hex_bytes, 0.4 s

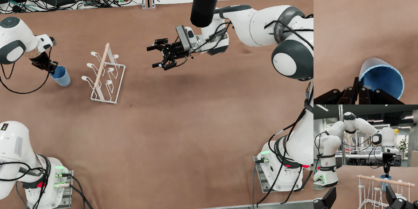R -44 898 610, -96 1 -27, -27 1 96, 88. L -545 1055 635, 5 100 -2, 98 -5 -17, 5. Camera 1153, -1 92 39, 100 1 0

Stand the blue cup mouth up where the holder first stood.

8008008008008008000007F28027AD8127FF7FE9DB
